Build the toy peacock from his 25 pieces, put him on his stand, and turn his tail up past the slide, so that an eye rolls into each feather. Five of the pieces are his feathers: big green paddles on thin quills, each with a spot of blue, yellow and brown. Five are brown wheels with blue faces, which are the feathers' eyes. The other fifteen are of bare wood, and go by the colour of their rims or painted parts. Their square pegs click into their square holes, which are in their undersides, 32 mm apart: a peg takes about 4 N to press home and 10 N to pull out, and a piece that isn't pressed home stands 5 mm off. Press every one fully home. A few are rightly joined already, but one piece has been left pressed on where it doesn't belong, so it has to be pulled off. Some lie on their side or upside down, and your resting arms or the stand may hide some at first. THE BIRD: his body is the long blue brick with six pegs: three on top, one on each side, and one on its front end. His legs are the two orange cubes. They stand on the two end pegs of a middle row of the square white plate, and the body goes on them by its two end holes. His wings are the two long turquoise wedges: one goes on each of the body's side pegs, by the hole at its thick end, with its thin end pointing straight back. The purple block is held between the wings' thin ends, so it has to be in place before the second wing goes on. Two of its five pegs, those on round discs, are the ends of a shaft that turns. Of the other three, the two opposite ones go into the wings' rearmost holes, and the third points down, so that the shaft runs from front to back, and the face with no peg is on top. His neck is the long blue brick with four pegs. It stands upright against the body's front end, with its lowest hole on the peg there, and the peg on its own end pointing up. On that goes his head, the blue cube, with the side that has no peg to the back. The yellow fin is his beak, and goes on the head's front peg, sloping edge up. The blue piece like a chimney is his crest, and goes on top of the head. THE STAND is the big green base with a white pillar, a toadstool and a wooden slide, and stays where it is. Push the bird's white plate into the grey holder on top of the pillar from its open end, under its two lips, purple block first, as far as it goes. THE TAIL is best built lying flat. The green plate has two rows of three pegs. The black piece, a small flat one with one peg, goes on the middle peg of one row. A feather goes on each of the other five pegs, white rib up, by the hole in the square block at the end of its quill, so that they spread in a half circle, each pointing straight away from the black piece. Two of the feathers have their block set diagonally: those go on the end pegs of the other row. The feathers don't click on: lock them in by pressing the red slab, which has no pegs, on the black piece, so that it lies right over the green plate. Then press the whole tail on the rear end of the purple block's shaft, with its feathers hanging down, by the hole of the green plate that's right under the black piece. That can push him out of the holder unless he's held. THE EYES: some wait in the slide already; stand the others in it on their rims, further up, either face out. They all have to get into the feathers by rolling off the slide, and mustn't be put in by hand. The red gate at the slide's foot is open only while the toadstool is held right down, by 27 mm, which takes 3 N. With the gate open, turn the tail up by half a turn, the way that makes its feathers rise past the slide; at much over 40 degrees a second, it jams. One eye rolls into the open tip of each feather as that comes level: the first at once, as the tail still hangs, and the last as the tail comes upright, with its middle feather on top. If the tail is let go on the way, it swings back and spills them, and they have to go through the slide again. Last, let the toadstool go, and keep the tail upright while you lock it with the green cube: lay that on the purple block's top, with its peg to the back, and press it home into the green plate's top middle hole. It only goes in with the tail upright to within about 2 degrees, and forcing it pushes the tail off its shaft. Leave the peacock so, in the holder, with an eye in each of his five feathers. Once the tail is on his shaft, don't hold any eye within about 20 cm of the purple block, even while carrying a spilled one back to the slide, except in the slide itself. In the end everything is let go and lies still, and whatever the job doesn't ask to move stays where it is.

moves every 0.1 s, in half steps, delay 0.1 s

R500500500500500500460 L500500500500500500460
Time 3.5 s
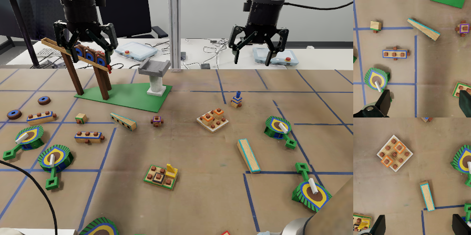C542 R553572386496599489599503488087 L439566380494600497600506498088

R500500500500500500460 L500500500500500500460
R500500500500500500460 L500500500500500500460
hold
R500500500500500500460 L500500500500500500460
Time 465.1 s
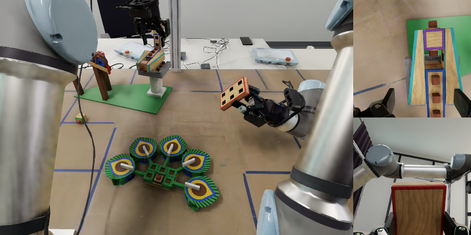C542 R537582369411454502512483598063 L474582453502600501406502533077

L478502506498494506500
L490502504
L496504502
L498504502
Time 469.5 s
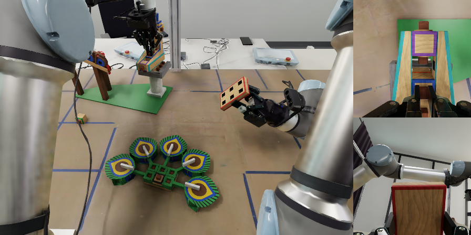C542 R537582369411454502512483598063 L470591453500600503405499531014

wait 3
R498500500502500500490
R492502494510498500490
R484502484522496500490
R474506474538494500490
R464508460554490499490
R455512448568486499490
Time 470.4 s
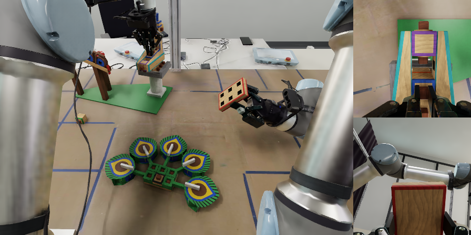C542 R534583367411454494509469595063 L470591453500600503405499531014

R447518439584482503490
R443524429598478507490
R439532421610474513490
R439542415620468519490
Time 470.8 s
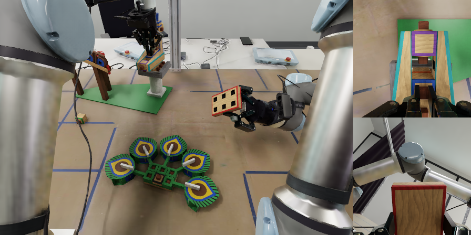C542 R528585360413459474504441580063 L470590453500600503405499531014

R441550413628462527490
R445560413634456537490
R451570419639450546490
R455578426641442556490
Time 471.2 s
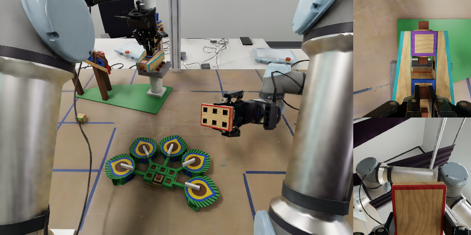C542 R520592347426475437505405532063 L470590453500600503405499531014

R459586440641432564490
R460592456637424572490
R460594474633416579490
R458592494627408585490
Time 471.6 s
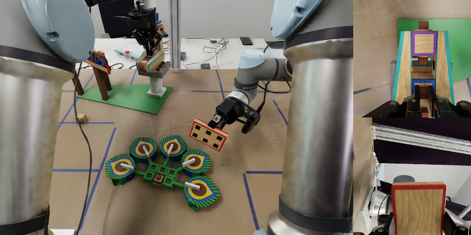C542 R516602341449499414526405485063 L471590453500600503405499531013

R452588515619400587490
R444580533611392587490
R435570551603388587490
R425558565595384583490
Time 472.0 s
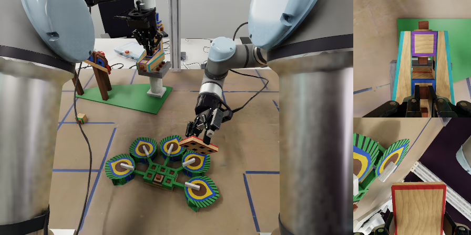C542 R510614343486537408572441465063 L471590453500600503405499531013

R413544575589382579490
R401530581581382573490
R391514583573384567490
R385500583567388559490
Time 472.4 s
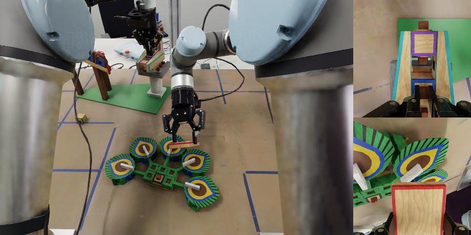C542 R501619351509563423595473488063 L471590453500600503405499531013

R381486579559394553490
R381476571553402545490
R387470563546410539490
R395466553540422532490
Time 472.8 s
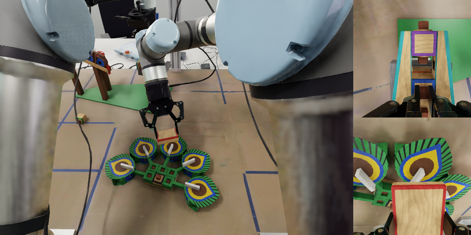C542 R487618361521582448596492527063 L471590453500600503405499531013

R406466543534434526490
R424468533526448520490
R444474523520462514490
R464480514512476508490
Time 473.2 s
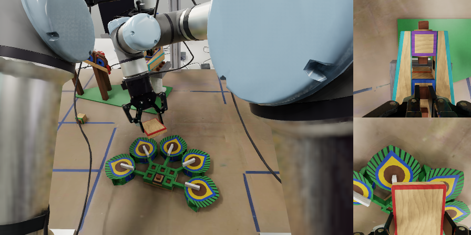C542 R476615366524591465586497550063 L471590453500600503405499531013

R478486508508486504490
R488492504504494502490
R494494502
R496496502
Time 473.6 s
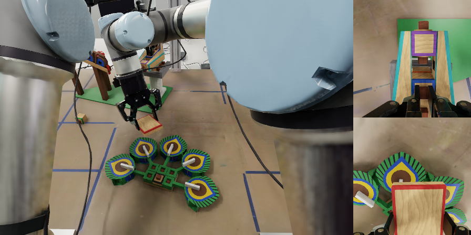C542 R474614367524592469583496555063 L471590453500600503405499531013

R498496502
hold
R500502496502496502490
R504516480504484508490
R512534458506468514490
R521554430510450520490
R533570404514434524490
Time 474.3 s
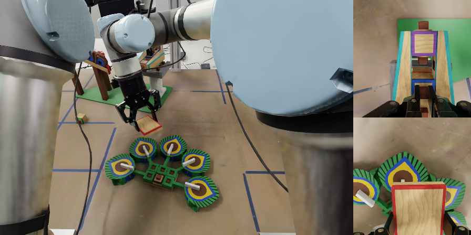C542 R474616364523594473579498562063 L471590453500600503405499531013

R545580381518422526490
R557584367518416526490
R565580365520418524490
R565570375518426520490
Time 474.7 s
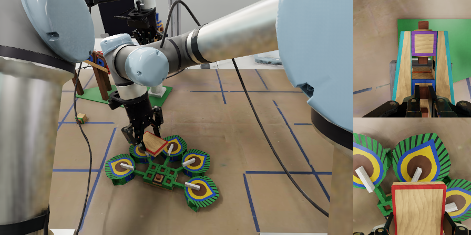C542 R480626348518598489551500586063 L471590453500600503405499531013

R555554401514444514490
R539536432510462508490
R524522458504478504490
R514514476502488502490
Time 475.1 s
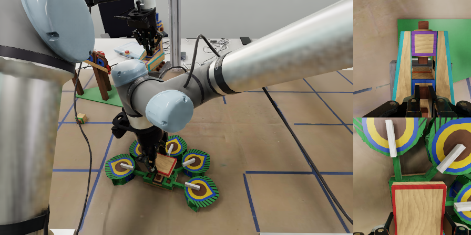C542 R485631340515599497535498594063 L471590453500600503405499531013

R508508488
R506506494
R504504496
R502502498
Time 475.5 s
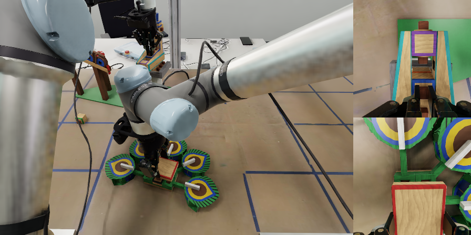C542 R486632338514599498532498595063 L471590453500600503405499531013

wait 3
R500504500
R498506500
R498510500498500500490
R496512500
R496512500
R496512500498498502490
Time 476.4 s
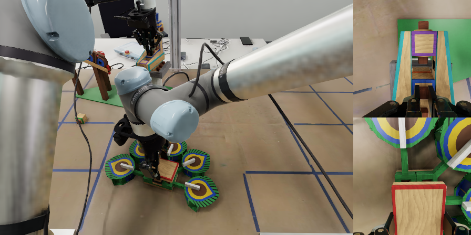C542 R486633338514599497532498595063 L471590453500600503405499531013

R496510500
R496510502
R498510500
R500510500
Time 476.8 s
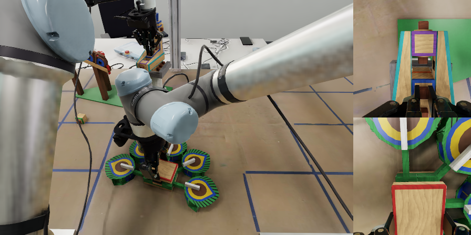C542 R485634338514599497531499595063 L471590453500600503405499531013

R500510500
R500510500
R500510502
R500510502
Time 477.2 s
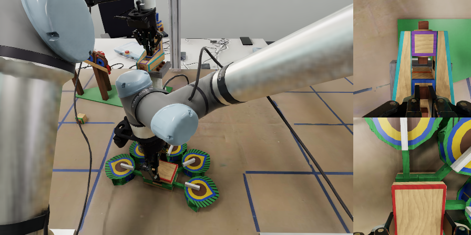C542 R485635338514599497531499595063 L471590453500600503405499531013

R500510502
R500510500
R500508500
R500506500
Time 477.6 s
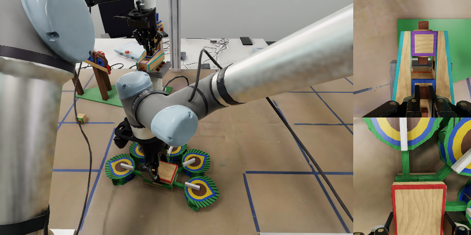C542 R485636338514599497531499595063 L471590453500600503405499531013

R500504500
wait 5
R500502500
R500504500
R500504500
R500506500
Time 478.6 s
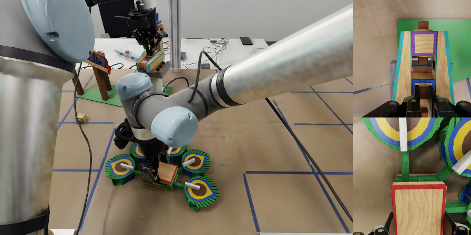C542 R485637338514599497531499595063 L471590453500600503405499531013

R500506500
R500506500
R500508500
R500508500
